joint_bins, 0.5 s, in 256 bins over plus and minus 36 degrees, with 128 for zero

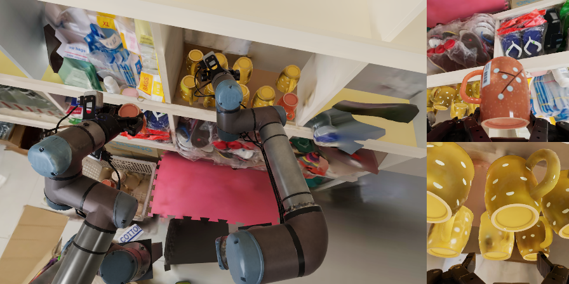R joints 92 -87 101 -154 -93 4, 666 -142 128, 77 -4 -64, 5 100 0, 87. L joints 61 -118 111 -132 -92 2, 461 165 222, 65 -40 -64, 52 85 1, 64. Camera 86 4 920, 34 -11 -94, -13 -99 7

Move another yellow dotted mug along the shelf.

127 130 125 131 129 128 255 128 128 128 128 128 128 69
